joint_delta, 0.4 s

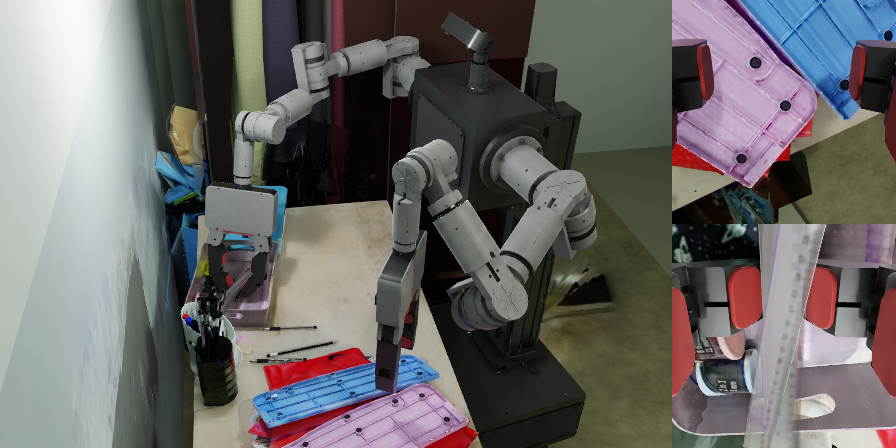R joints -2 103 13 -28 -100 -79 -20, 602 -80 26, 17 21 -96, -86 51 -4, 18. L joints -157 -60 128 -108 -79 132 -23, 383 431 172, 0 -1 -100, -69 -72 1, 106. Camera 874 1408 1261, -29 -77 -56, -94 35 0

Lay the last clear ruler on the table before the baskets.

R494486532466469483447482
